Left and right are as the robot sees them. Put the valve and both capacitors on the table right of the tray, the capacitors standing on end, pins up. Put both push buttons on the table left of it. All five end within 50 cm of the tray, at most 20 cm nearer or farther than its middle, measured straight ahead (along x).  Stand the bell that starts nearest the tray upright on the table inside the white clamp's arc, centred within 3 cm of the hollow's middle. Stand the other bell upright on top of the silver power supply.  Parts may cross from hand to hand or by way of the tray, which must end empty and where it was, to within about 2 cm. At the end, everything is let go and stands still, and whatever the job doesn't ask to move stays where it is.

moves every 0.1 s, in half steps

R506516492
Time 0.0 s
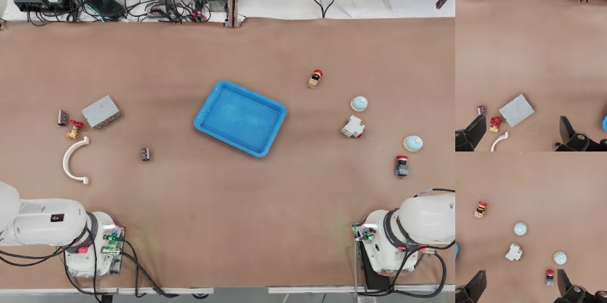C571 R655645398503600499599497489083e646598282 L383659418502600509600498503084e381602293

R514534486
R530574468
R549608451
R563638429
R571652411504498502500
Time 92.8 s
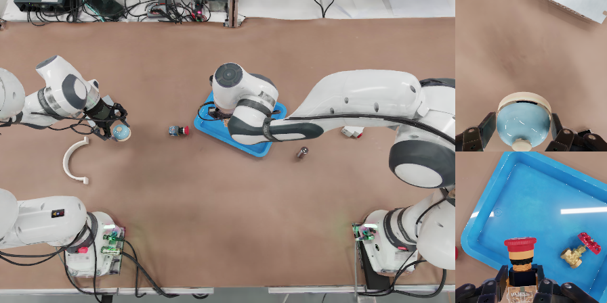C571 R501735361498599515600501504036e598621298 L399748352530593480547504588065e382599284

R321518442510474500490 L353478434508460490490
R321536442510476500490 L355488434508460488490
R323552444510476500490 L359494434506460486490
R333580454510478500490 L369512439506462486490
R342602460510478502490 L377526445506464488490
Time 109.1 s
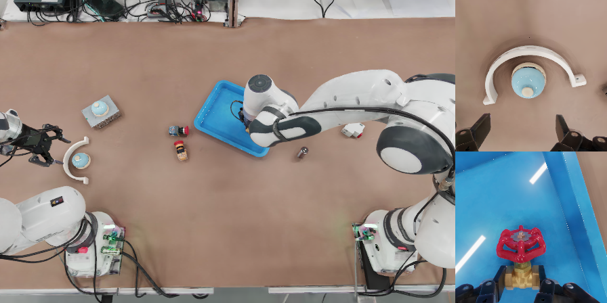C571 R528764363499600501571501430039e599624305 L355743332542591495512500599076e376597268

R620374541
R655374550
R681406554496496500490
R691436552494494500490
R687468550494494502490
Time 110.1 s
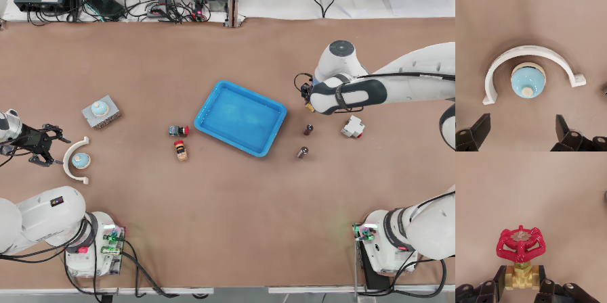C571 R590753385503600502571499429039e625609304 L355743332542591495511500599076e376597268

R518552518498496508490
R496550514498496506490
R484542514498496506490
R482536514498498506490
R480528516498498506490
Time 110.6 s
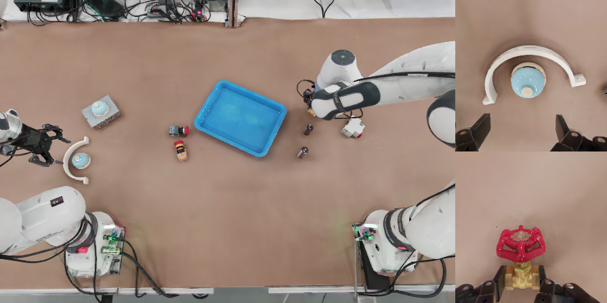C571 R594762385503600501571499430039e623613309 L355743332542591495511500599076e376597268

R480524518498498508490
R478518520498498508490
R478512520498498508490
R478504520498498506490
R478500520498496506490
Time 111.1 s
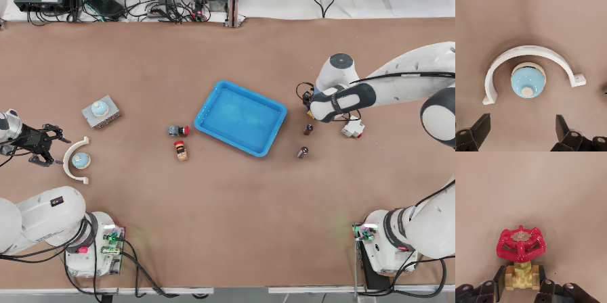C571 R594766385503600501571499430039e622615312 L355743332542591495511500599076e376597268

R478500520498496506490
R478500520498496506490
R478500520498498506490
R478500520498498506490
R480500516498498506490
R488500510
R496498502
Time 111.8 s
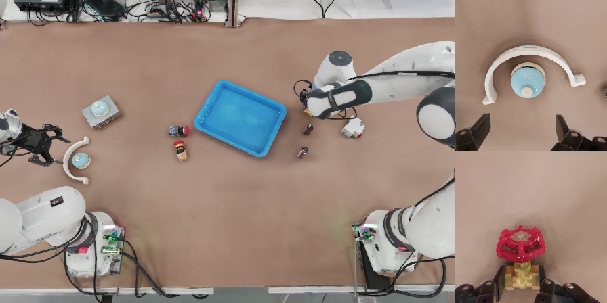C571 R591766388500600501572501430039e621616313 L355743332542591495511500599076e376597268

hold
R504498496
R504498496
R504498496
R502498496
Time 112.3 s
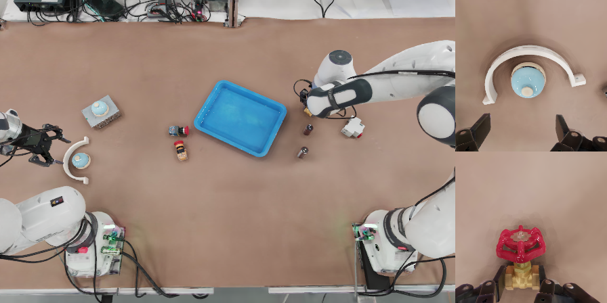C571 R591766388499600500572501430039e622616313 L355743332542591495511500599076e376597268

R502498496
R502498496
R502498496
R502498496
R502498496500500500540
R502498496500500500540
R502498496500500500540
R502498498500500500537
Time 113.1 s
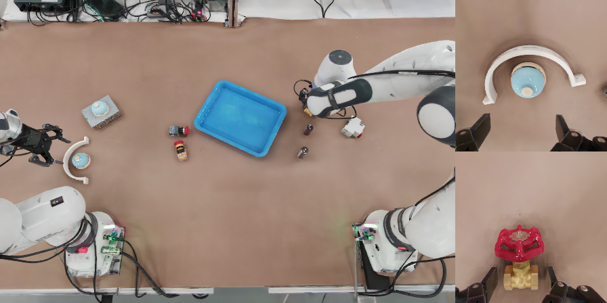C571 R591766388500600500572500430066e622616313 L355743332542591495511500599076e376597268

R500498500502500500524
R500498500502500500511
hold
hold
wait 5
R500486500
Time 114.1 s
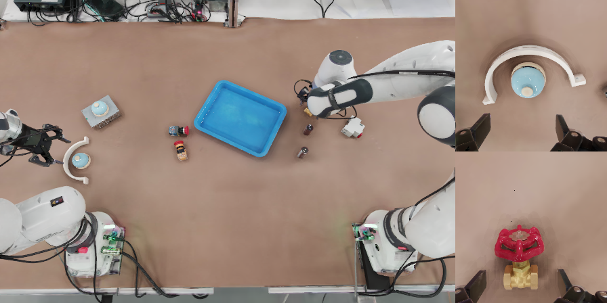C571 R591766388499600500572501430084e622615313 L355743332542591495511500599076e376597268

R500474500
R500440500
R502408498
R504384494
R506372490
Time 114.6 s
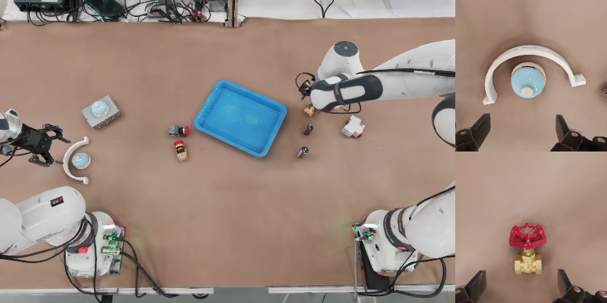C571 R590757389498600502572502430084e624611308 L355743332542591495511500599076e376597268

R508394490
R510422490
R512460492
R512488494496500494500
R512504498496500494500
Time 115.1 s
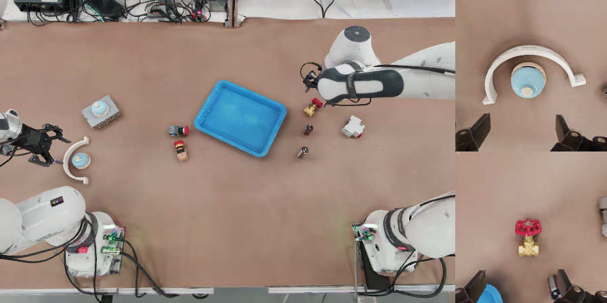C571 R590741387497600502572503430084e629605298 L355743332542591495511500599076e376597268

R510508500496500494500
R508506502498500494500
R508506504498500494500
R506504506
R504504506
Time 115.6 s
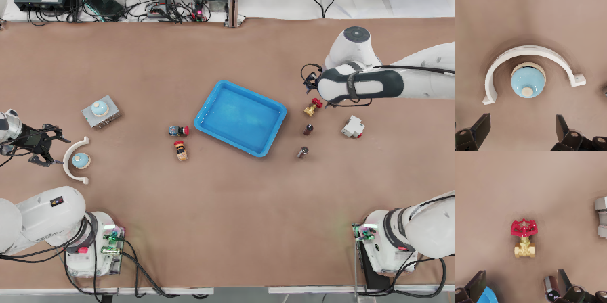C571 R591741386499600500572501431084e629605298 L355743332542591495511500599076e376597268

R500502508
R498502508
R496502508
R496504508
R498504506
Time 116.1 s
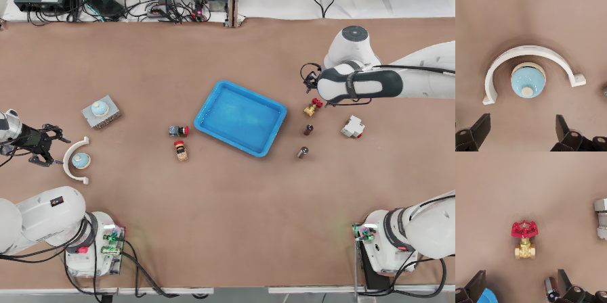C571 R591741387500600500572501430084e629605299 L355743332542591495511500599076e376597268

R500504502
hold
hold
hold
hold
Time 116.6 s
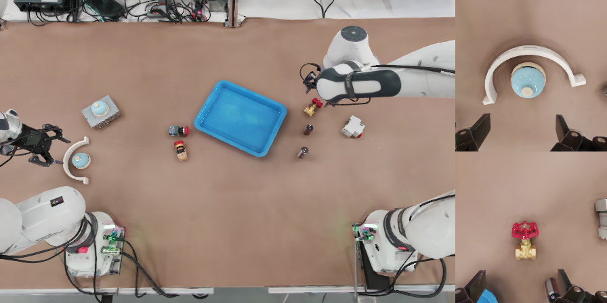C571 R591742388500600500572500430084e629606299 L355743332542591495511500599076e376597268

hold
hold
hold
hold
hold
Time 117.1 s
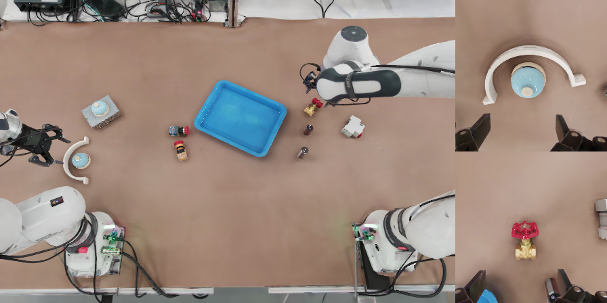C571 R591742388500600500572500430084e629606299 L355743332542591495511500599076e376597268

hold
hold
hold
hold
hold
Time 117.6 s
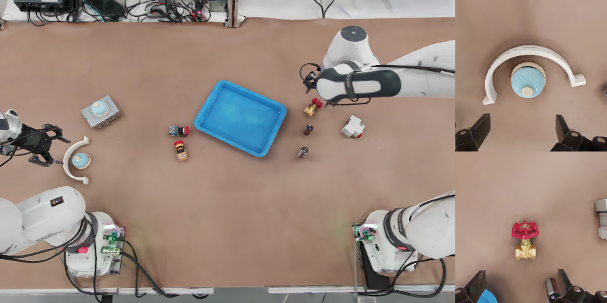C571 R591742388500600500572500430084e629606299 L355743332542591495511500599076e376597268

done
